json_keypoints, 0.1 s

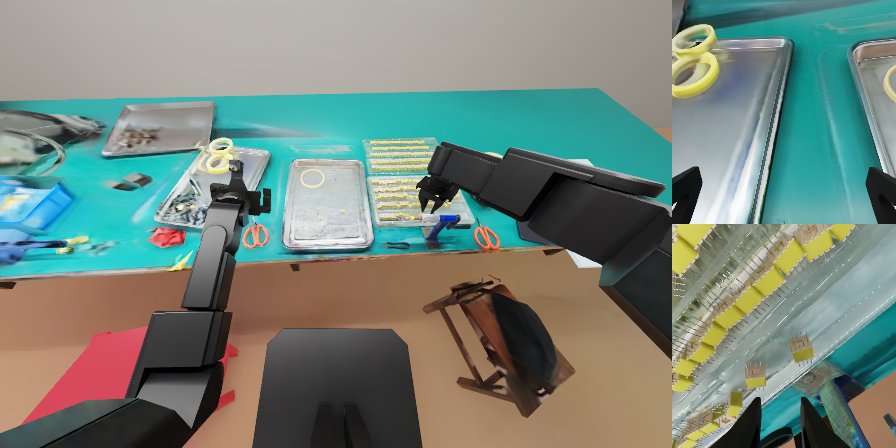R 597 -271 53, -26 -1 -97, -63 -76 17, 23. L 611 270 119, 85 9 -52, 1 -99 -16, 99. Base. Camera 220 24 596, 51 -1 -86, 0 -100 2
{"right": {"points": [627.5, -270.1, 169.0, 610.3, -254.6, 49.3, 583.0, -287.4, 56.8]}, "left": {"points": [509.4, 258.8, 181.4, 612.2, 211.2, 109.9, 610.8, 328.7, 128.5]}, "base": [0.0, 0.0, 0.000]}

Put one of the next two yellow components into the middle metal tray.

{"right": {"points": [628.5, -263.9, 168.5, 612.2, -248.4, 48.7, 584.9, -281.9, 56.0]}, "left": {"points": [509.4, 258.7, 181.2, 612.2, 211.1, 109.7, 610.7, 328.6, 128.4]}, "base": [-0.1, -0.2, 0.000]}
